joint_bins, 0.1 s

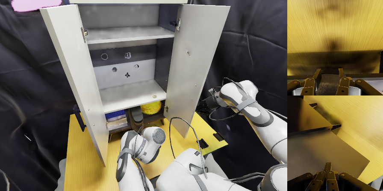R joints 19 -58 -69 -133 -12 108 21, 306 -604 335, 45 48 -75, -67 -38 -64, 0. L joints 46 -61 -106 -115 -35 146 130, 363 -255 169, 63 2 -78, -1 100 2, 38. Camera -163 -66 940, 75 -29 -60, -36 -93 0

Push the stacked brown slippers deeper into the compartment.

128 128 128 128 128 128 128 0 128 128 128 128 128 128 128 109
